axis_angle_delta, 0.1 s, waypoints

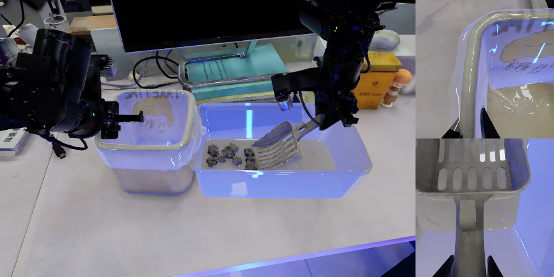R 367 -217 130, 3 -3 -100, 99 -11 3, 21. L 393 179 131, 66 -8 -75, -12 -99 0, 10. Camera 4 18 473, 70 -4 -71, -8 -100 -2

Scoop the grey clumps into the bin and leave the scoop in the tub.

right position: 0.6 3.3 -0.1; rotation: -0.85 0.14 -0.50 0.6; gripper: 0.0
left position: 0.0 0.0 0.0; rotation: -0.62 -0.65 0.44 0.1; gripper: 0.0
